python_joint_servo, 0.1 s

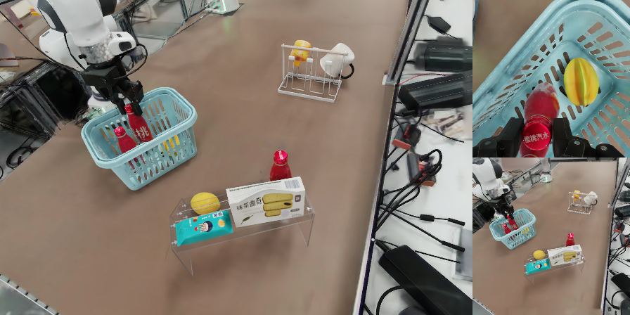R joints -16 -45 -15 -167 -12 122 -120, 254 -148 200, -1 1 -100, 98 18 -1, 30. Camera 876 -620 727, -33 57 -75, 91 39 -11
arm.servo_j([-0.278, -0.793, -0.264, -2.908, -0.218, 2.125, -2.096])
arm.gripper.move(0.030)

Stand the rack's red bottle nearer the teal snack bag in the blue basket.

arm.servo_j([-0.289, -0.754, -0.278, -2.965, -0.237, 2.229, -2.089])
arm.gripper.move(0.000)
